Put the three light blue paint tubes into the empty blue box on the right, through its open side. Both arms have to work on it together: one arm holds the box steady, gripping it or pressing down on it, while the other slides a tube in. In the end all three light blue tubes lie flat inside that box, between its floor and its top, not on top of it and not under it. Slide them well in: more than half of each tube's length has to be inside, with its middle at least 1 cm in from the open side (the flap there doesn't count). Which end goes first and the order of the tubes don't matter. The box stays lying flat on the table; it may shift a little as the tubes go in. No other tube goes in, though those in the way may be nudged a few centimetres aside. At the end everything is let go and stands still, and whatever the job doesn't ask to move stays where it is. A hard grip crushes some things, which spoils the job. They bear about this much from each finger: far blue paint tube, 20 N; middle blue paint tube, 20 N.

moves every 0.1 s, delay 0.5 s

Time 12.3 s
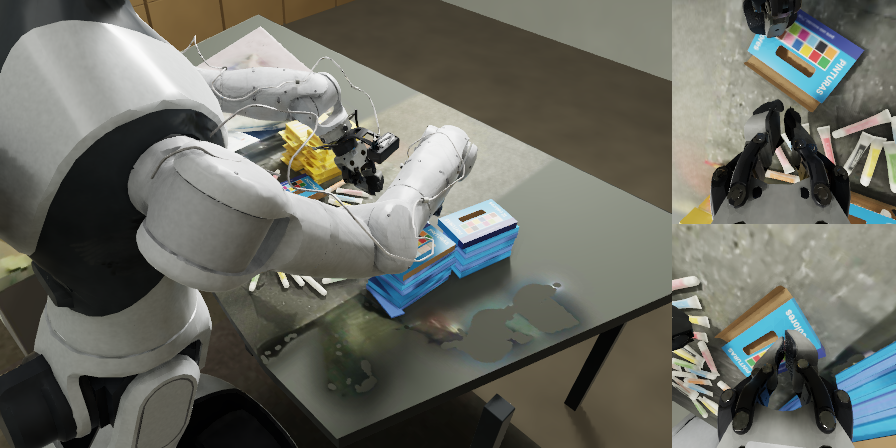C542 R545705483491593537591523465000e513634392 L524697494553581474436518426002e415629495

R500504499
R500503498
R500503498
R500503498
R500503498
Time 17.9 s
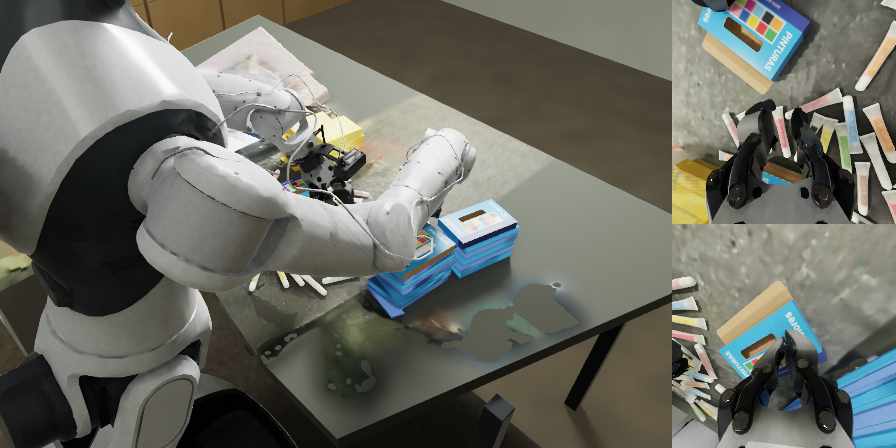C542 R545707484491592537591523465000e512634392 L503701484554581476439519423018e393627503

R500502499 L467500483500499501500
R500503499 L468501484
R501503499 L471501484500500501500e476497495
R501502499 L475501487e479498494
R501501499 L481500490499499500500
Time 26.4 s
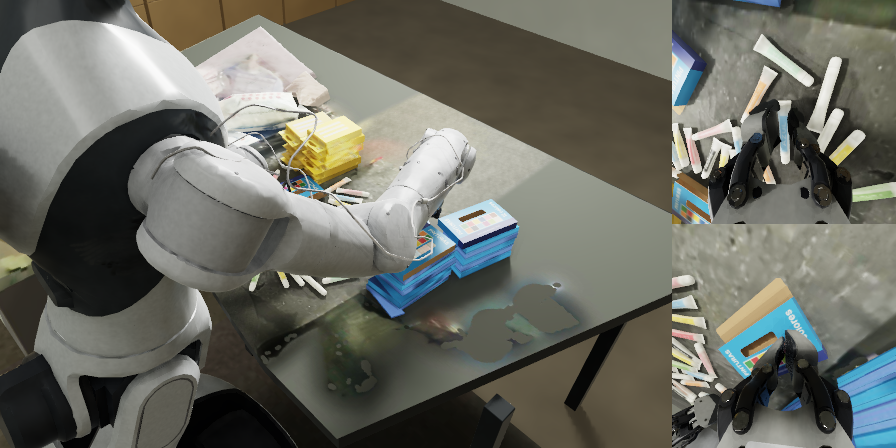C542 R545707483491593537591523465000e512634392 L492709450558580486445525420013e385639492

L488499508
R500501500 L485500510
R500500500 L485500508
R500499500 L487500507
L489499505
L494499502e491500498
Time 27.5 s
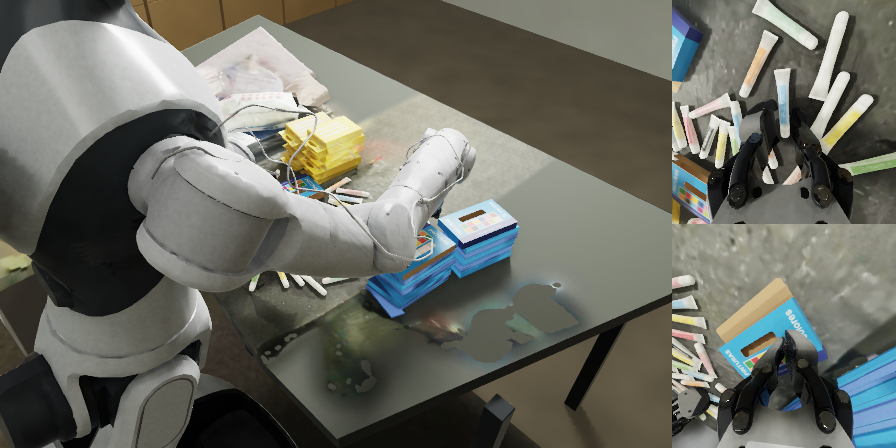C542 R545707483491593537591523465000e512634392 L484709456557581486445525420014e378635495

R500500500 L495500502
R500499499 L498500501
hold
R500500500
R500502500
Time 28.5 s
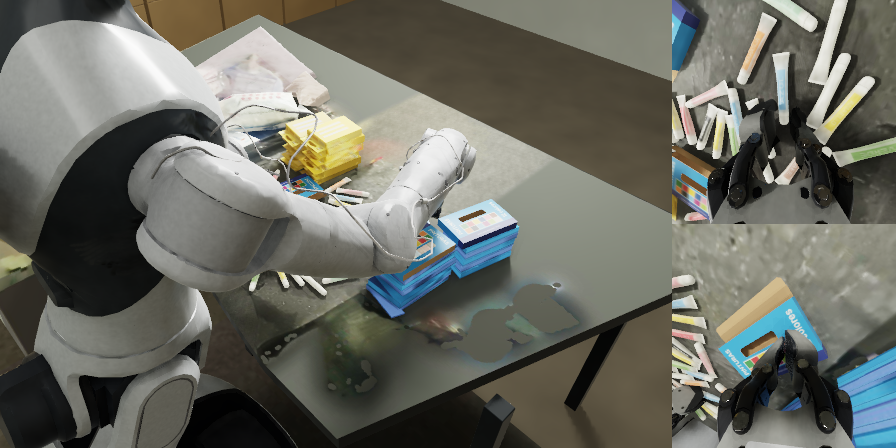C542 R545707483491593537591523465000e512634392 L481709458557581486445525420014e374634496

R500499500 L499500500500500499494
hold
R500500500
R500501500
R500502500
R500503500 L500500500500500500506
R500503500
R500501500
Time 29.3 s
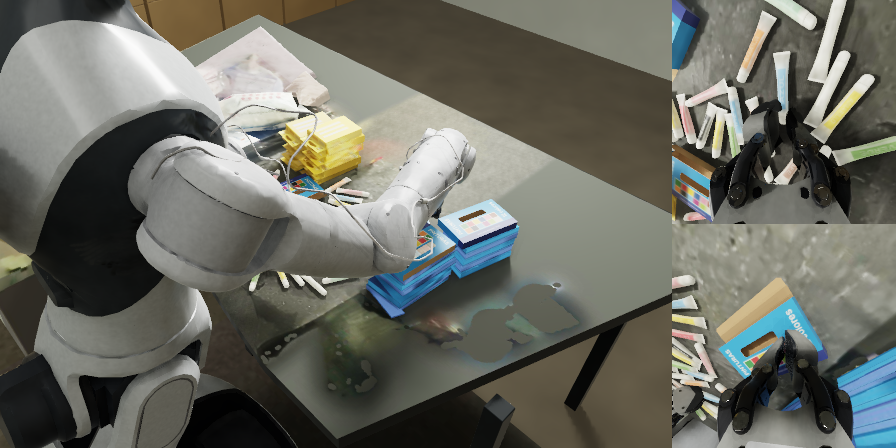C542 R545707483491593537591523465000e512634392 L481709458558580486445525420005e374634496

R500500499
R500499499
R500500500 L503488503500501501500
R500502500 L505476506501502501500
R500502500 L516475519502505499500
L521483526501508500500
L524488534502507501500
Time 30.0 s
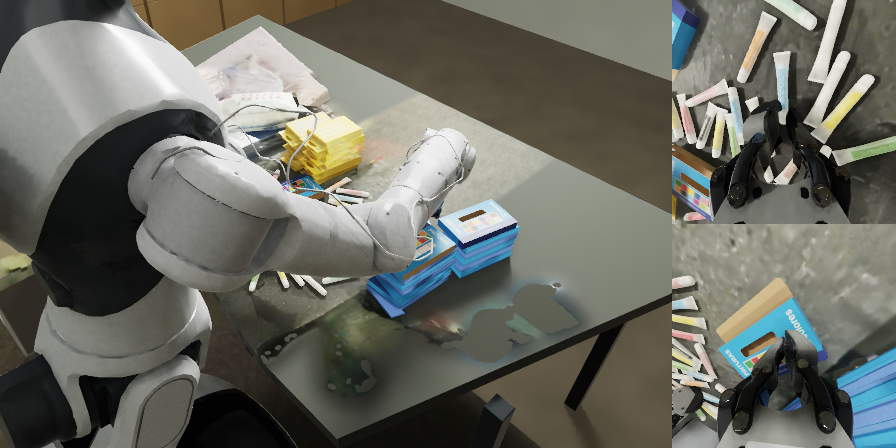C542 R545707483491593537591523465000e512634392 L481709458558580486445525420005e374633496

R500500500 L525491534503507500500
L525495533503508500500
R500500500 L524498533502508501500
L517497523501504500500e515501501
L517497523502504500500e516500500
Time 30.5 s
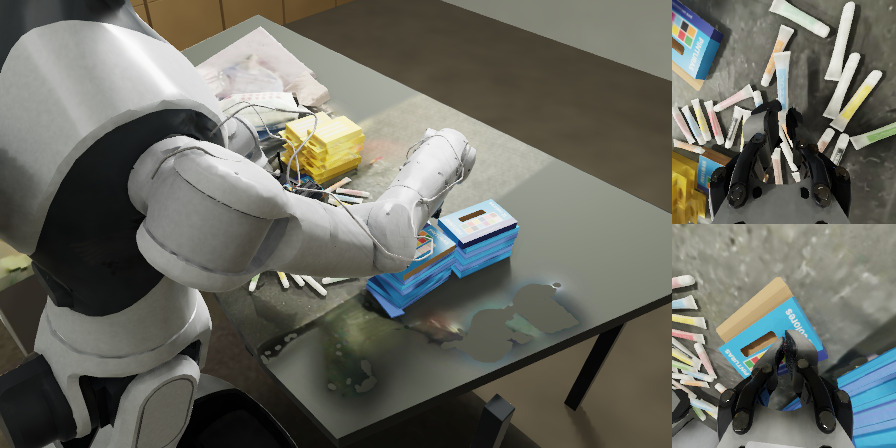C542 R545707483491593537591523465000e512634392 L487701466554582480436524427005e379630500

L520499524501507501500
L524498533502507501500
L516499523502504500500
L515502521502505501500
R500501500 L515504521502507501500e528486505
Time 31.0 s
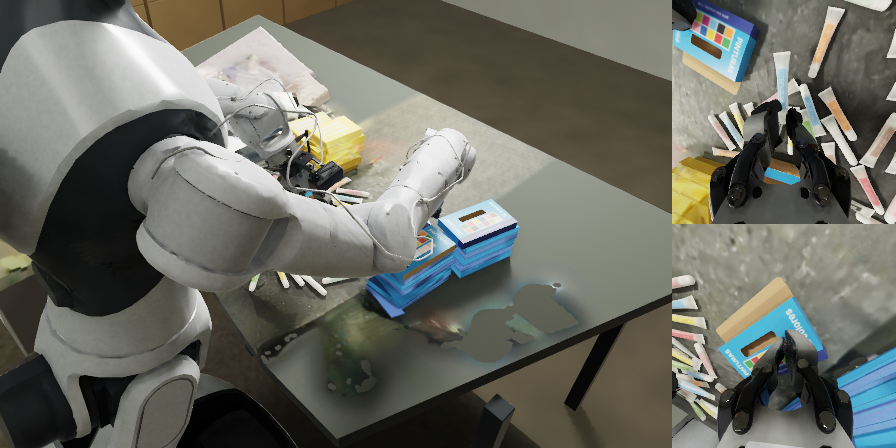C542 R545707483491593537591523465000e512634392 L496700478550583475426525437005e389628503

L518502525502505500500e529482506
R500502500 L513502522503505501500
L509502516502503501500
L508502512501502501500
R500500500 L506503510501502501500e517487501
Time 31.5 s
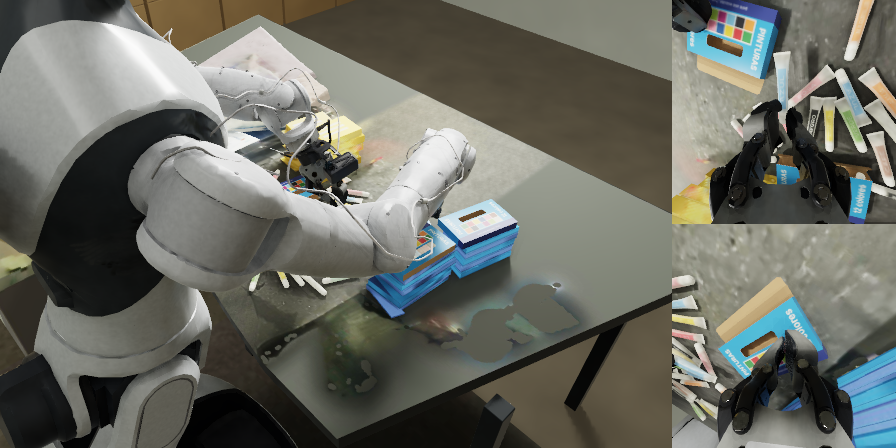C542 R545707483491593537591523465000e512634392 L506700490546584471419526448005e401625503

L506501509501502500500e516486502
R500499500 L504501510502502501500
L505502509
R500501500 L505501507501502500500
R500502500 L504501507e513490499
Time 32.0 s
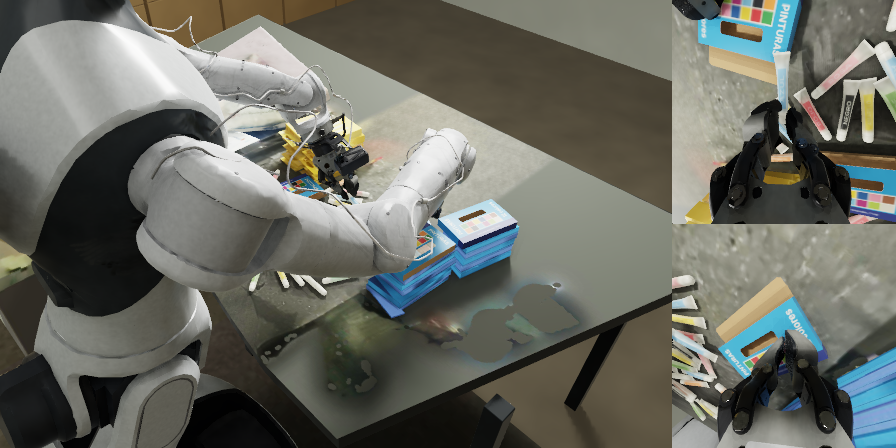C542 R545707483491593537591523465000e512634392 L510701496544584469416526453005e409620504

R500502500 L504501506501501501500e512489500
R500502500 L502501505
L501500503
R500501499
R500500499
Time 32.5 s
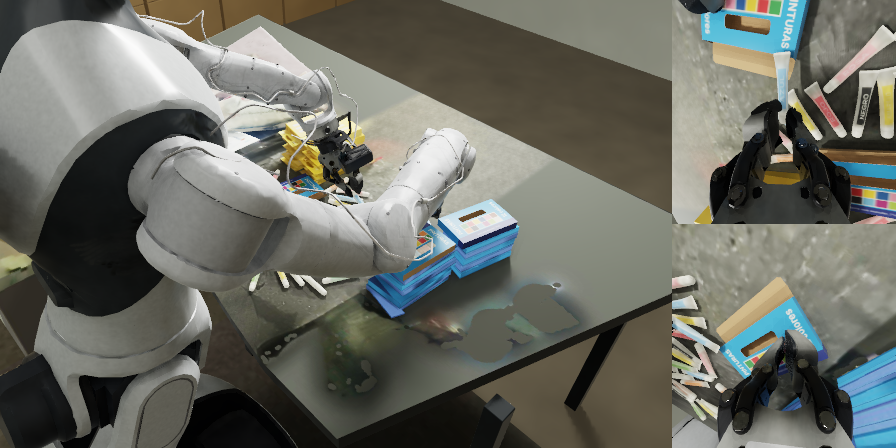C542 R545707483491593537591523465000e512634392 L512702499543585469415527455005e415617504

hold
R500501500
R500502500
R500502500
hold
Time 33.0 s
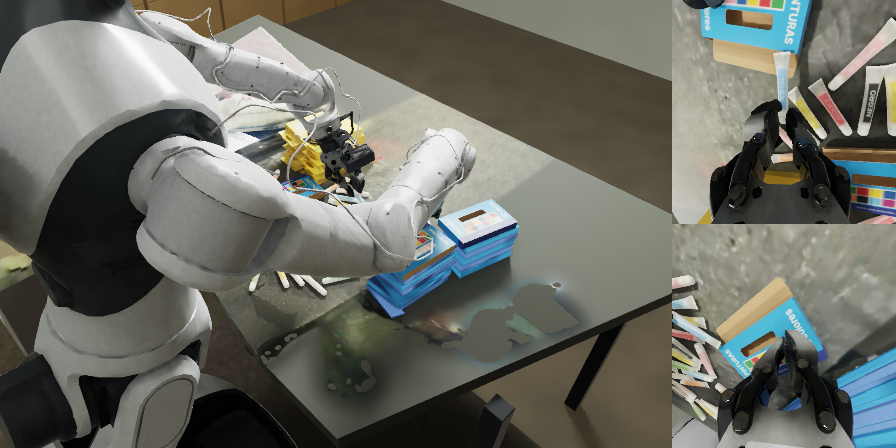C542 R545707483491593537591523465000e512634392 L513702500542586469414527456005e417614504

R500501499 L501503500501500501500
R500500499 L503506500503500502500
L503506499504500502500
L502504497504500502500
R500501500 L506504487e508496498
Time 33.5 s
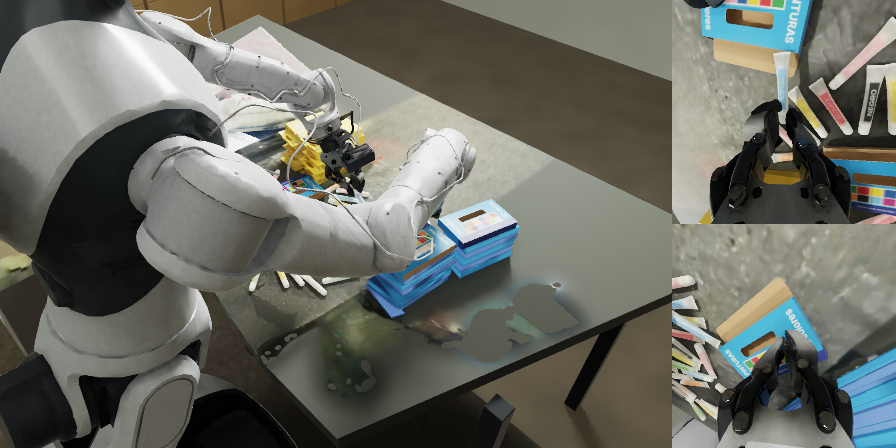C542 R545707483491593537591523465000e512634392 L513702500542586470414526457005e418614503

R500502500 L512504477498500499500e511497495
R500503500 L511505478495501497500
R500502499 L510506482492500495500
R500500499 L508508483492500496500
L508508482493500497500
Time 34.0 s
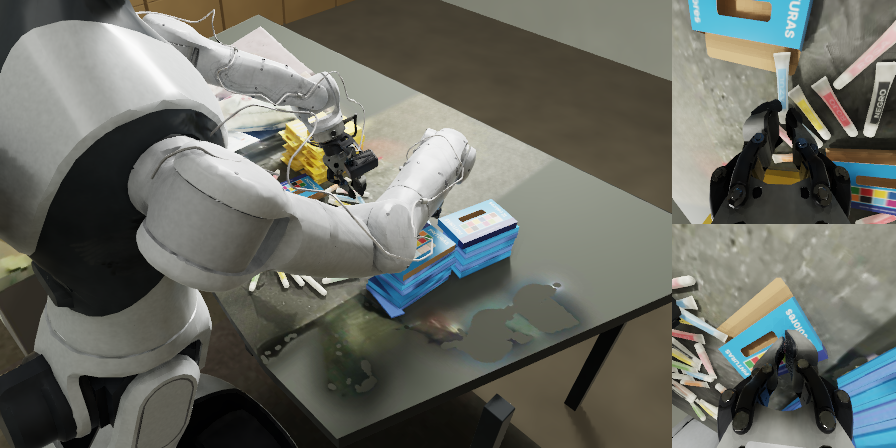C542 R545707483491593537591523465000e512634392 L515705497540588474414526457005e421615502

L505506489496500498500
R500501500 L501504494498500499500
R500502500 L501503496498499499500
R500503500 L500502497
R500502499 L500502498e503497500
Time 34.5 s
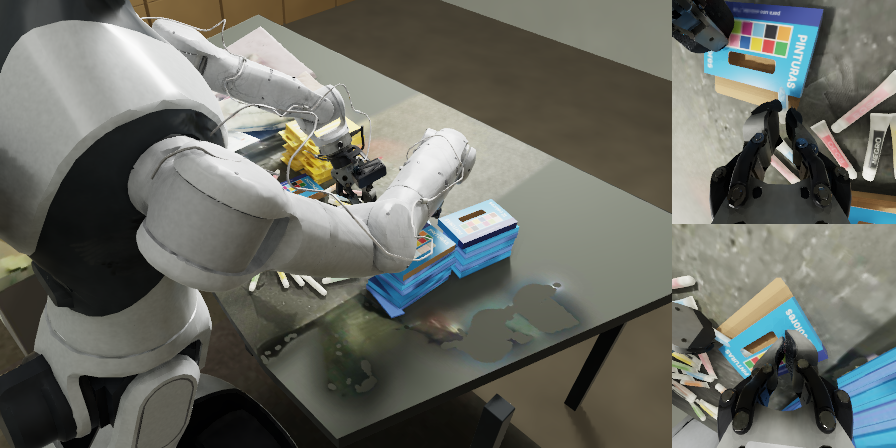C542 R545707483491593537591523465000e512634392 L521707488545581463415527455005e424617499

R500500499 L500501499499500500514e503497500
R500499500 L499501500501501501512
R500500500 L500500499500500500507
hold
R500501500
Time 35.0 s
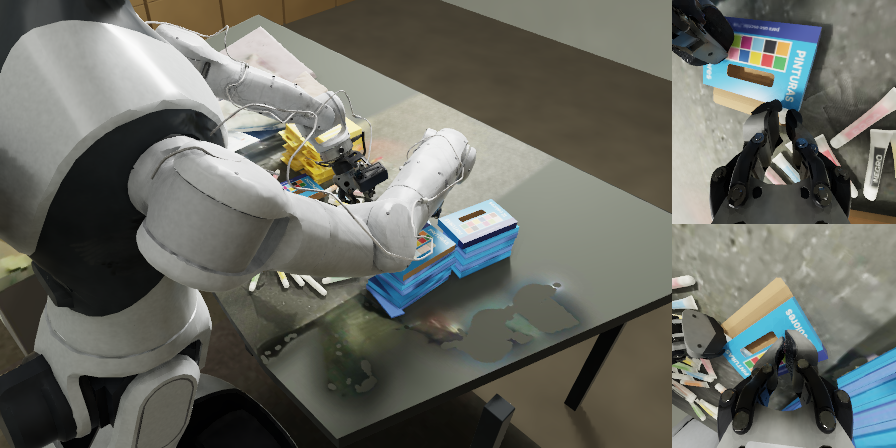C542 R545707483491593537591523465000e512634392 L521708487547580462416527453005e425618497

R500502500
R500503500 L499496500
R500502500 L499491501
R500501500 L499485503
R500499500 L499481506
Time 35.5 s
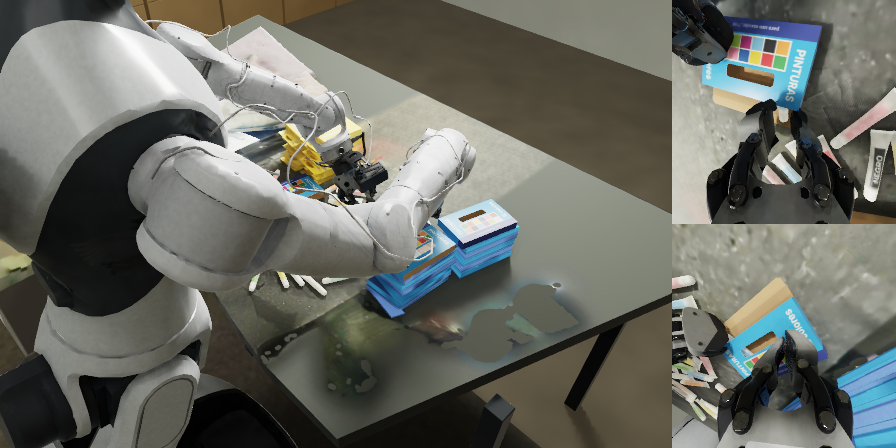C542 R545707483491593537591523465000e512634392 L521708487546580462415527454016e425617498

R500498500 L499488505
R500499500 L500495502
R501501500
R501502500
L501499502
L501499502
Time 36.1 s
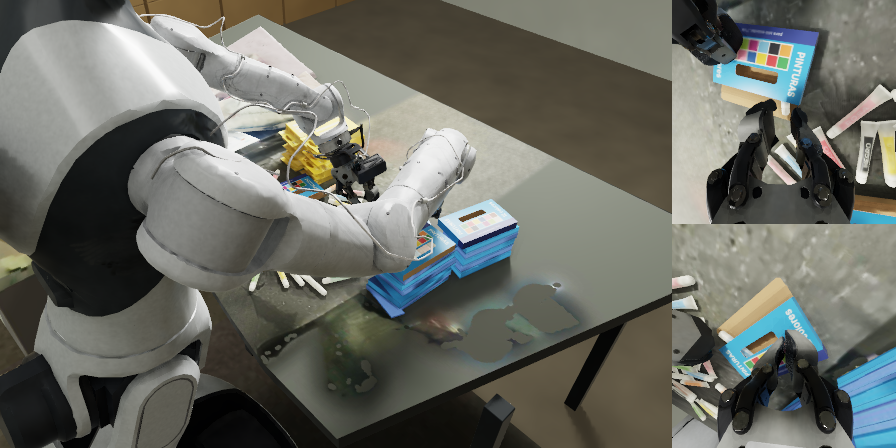C542 R544707483491593536591523465000e512634392 L520702488546580461415527454016e423615501

R501500500
R501499500
R501498500
R501499500 L498500503500496501500
R500500501 L496500506501491501500
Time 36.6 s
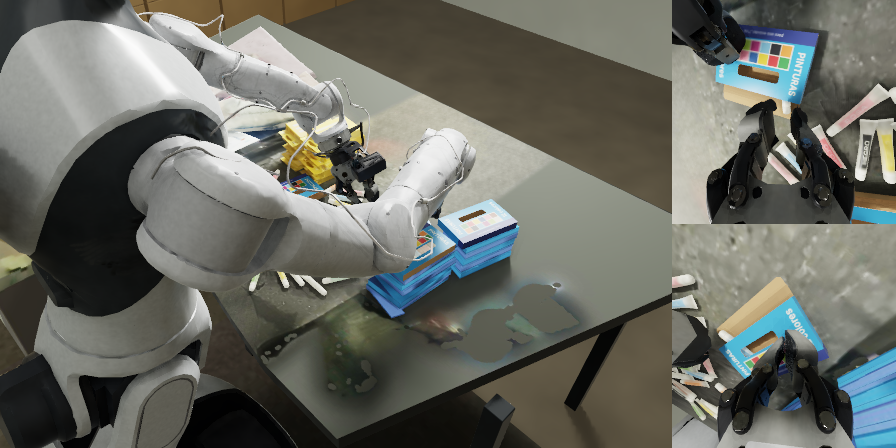C542 R544707483491593536591523465000e512634392 L520702488546580462415527454016e421614502

R500501501 L492500507501486501500
R500502501 L489501507500484501500
R500502501 L489501508499483501500
R501501500 L489501508499482502500
R500499500 L489500508500482502500
L489500508500483501500
L489501508499483501500
R500500500 L489502508499483502500
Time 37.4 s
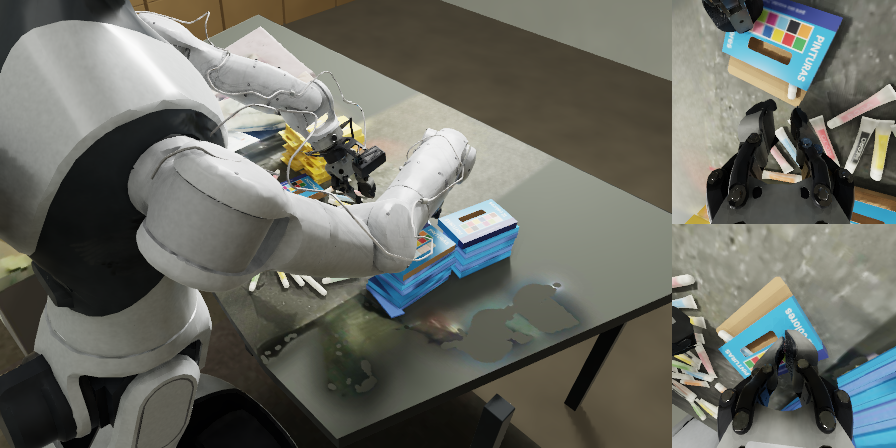C542 R545707483491593537591523465000e512634392 L517701494553582476430526434016e413615505

R500501500 L493501503499490501500
R500502501 L494501502499492501500
R500503500 L494501505500491501500
R501502500 L494501504500491501500
R500500500 L494501502499492501500
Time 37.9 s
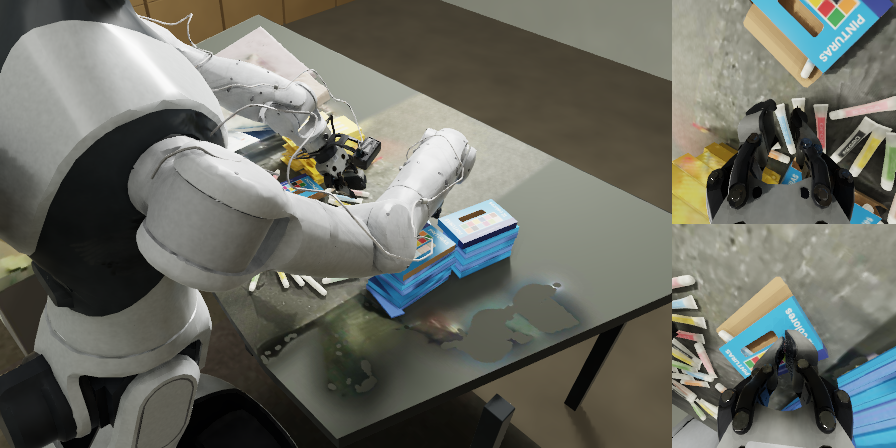C542 R545707483491593537591523465000e512634392 L513701501555583496456524413016e405617507

R500499500 L494501502499492501500
L494501504500492501500
R500500500 L495501502500494501500
R500501500 L497502500e496506498
R500502500 L499502499e497505498
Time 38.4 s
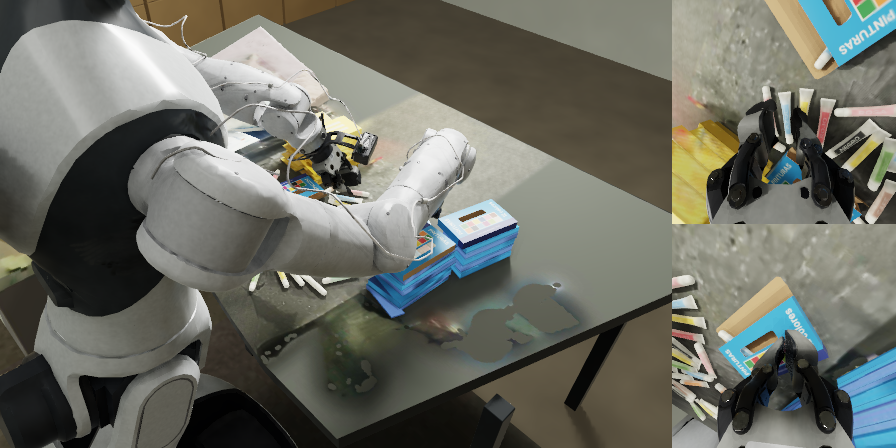C542 R545707483491593537591523465000e512634392 L511701503554584503469524408016e402618507

R500503500 L499502498
R500503500 L499502499
R500502500 L499502499
R500500499
R500499499
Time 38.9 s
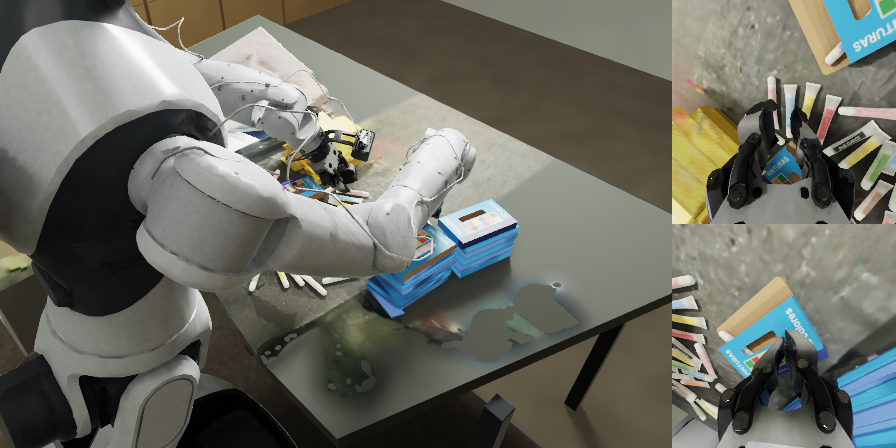C542 R545707483491593537591523465000e512634392 L509701505553584508477524406016e401620506

hold
R500501500
R501502500
R501502500 L501503500496500501495
L502506499494501502495
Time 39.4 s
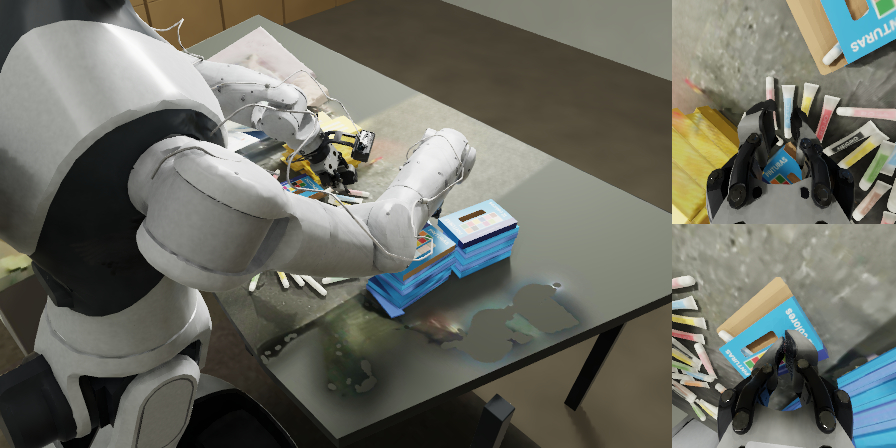C542 R544707483491593537591523465000e512634392 L509701504553585508477523406016e401620506

R500501500 L504506501494501502500
R500500500 L505505500494500501500
R500499500 L506503501494500501500
L505503500494500502500
R500501500 L504501502496500501500
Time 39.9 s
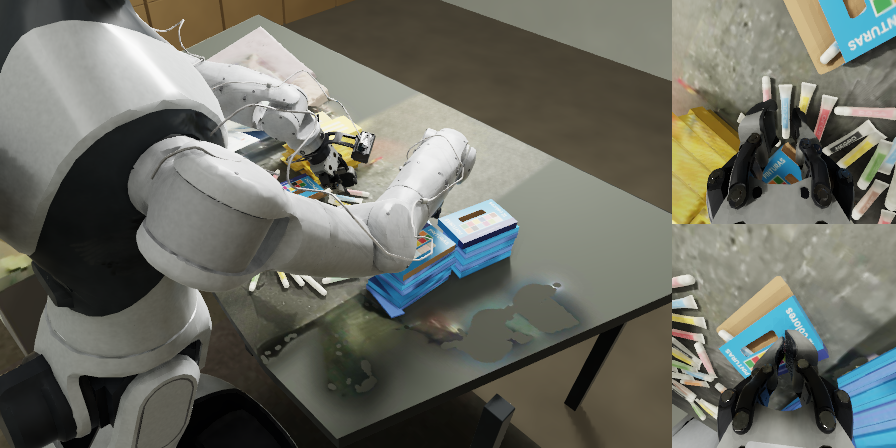C542 R545707483491593537591523465000e512634392 L509703504551586502475517405012e403621506

R501502500 L503499502
R501502500 L502498502
L503497500
R500501500 L503497500
R500500500 L503497500
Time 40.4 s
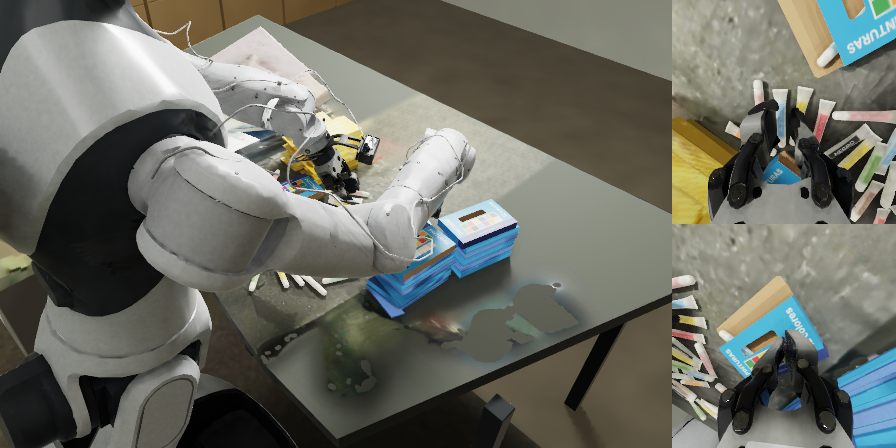C542 R544707483491593537591523465000e512634392 L510706503548588494474508404012e406621504

R500499500 L501498500
L501499500
R500501500 L500500500
R501502500 L502501500
R500502500 L503503500
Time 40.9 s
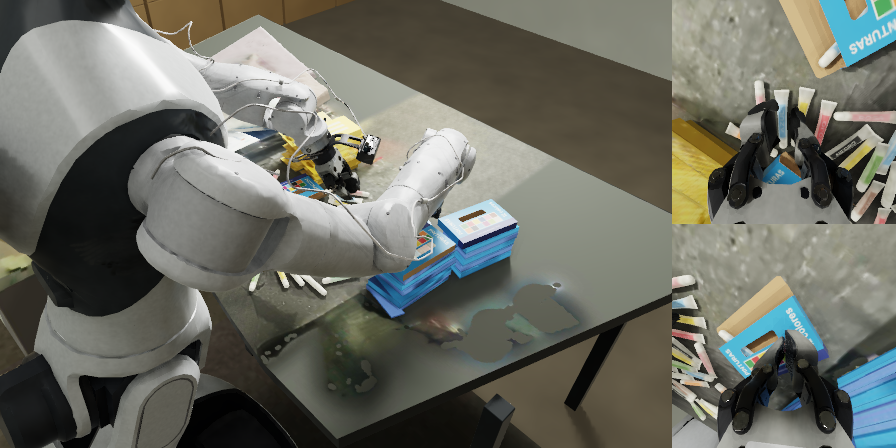C542 R545707483491593537591523465000e512634392 L511706504548588494474508404012e406621504

L503505499
R500501500 L502505499
R500500500 L502506499
L502507499
L500507499
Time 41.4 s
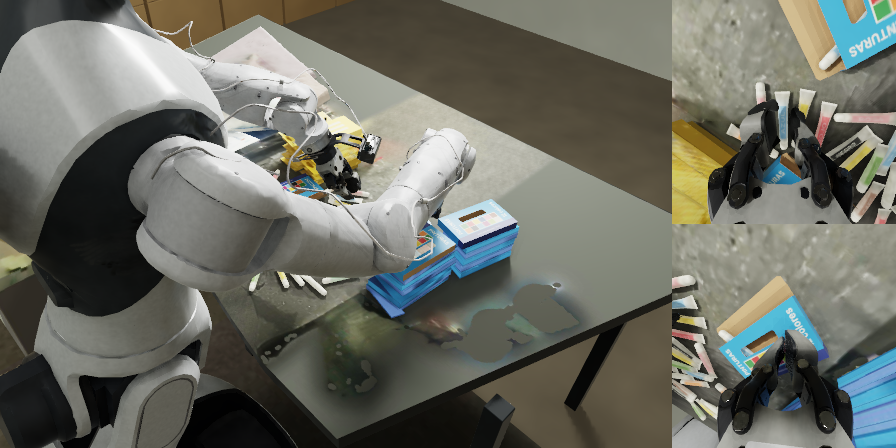C542 R545707483491593537591523465000e512634392 L512706504548587494474507404012e407621504

L499506499
R500501500 L498505499
L499505498
R500502500 L498506498
L498506498
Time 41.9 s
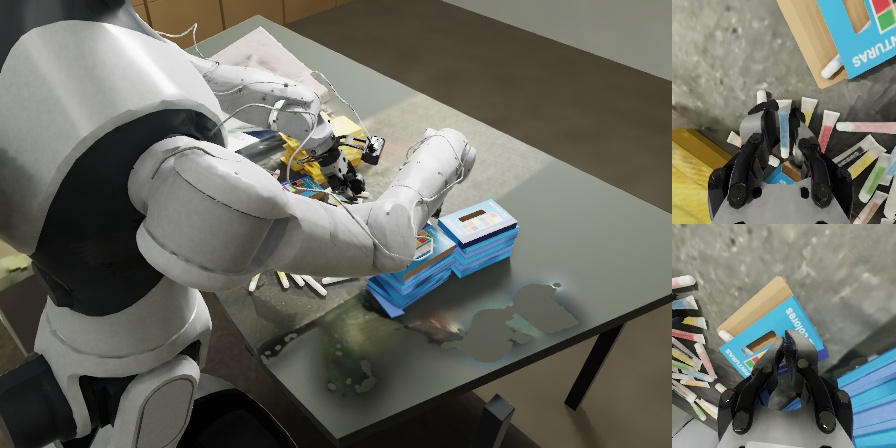C542 R545707483491593537591523465000e512634392 L514707504549587494474508404012e409622503

R500501499 L497506499
R500500499 L497505499
R500499500 L497505499
L498505499
R500500500 L498506499
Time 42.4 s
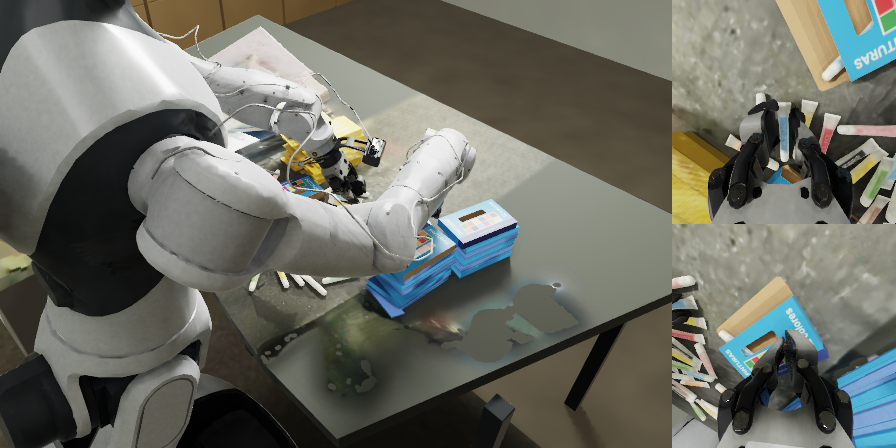C542 R545707483491593537591523465000e512634392 L514708503549587494475508404012e410623502

L497506499
L497505499
R500501500 L497504499
L500500500
L500500500500500500500
